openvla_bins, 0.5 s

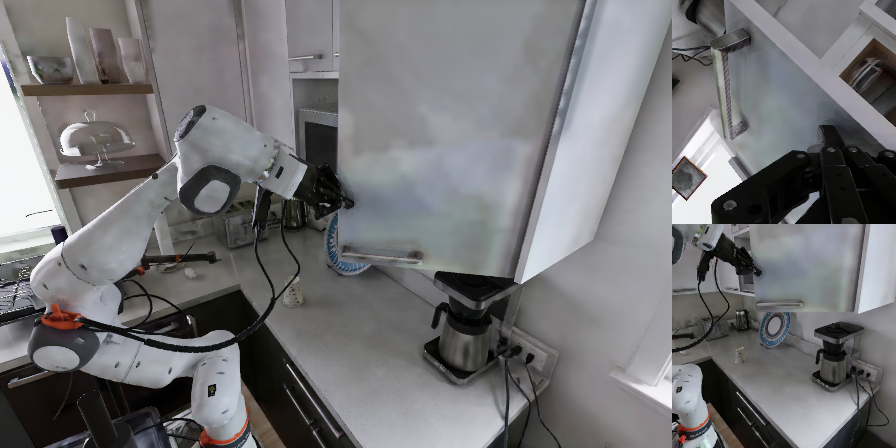R 25 -44 703, 73 32 61, 2 -89 45, 0. Camera 897, 0 -91 -40

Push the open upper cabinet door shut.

142 117 172 135 122 124 0
